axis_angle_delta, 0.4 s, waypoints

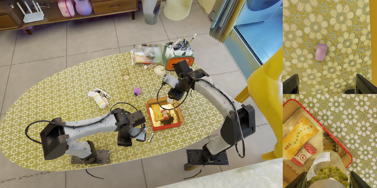R 304 -129 160, 19 27 -94, 84 -55 1, 47. L 75 113 88, -10 -4 -99, -99 4 9, 63. Camera -154 30 977, 49 1 -87, 0 -100 -1

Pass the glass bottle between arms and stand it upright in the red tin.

right position: -0.3 0.0 0.0; rotation: 0.13 0.99 0.11 0.7; gripper: 3.6
left position: 0.2 0.4 -1.2; rotation: 0.25 -0.64 -0.72 8.7; gripper: 6.4
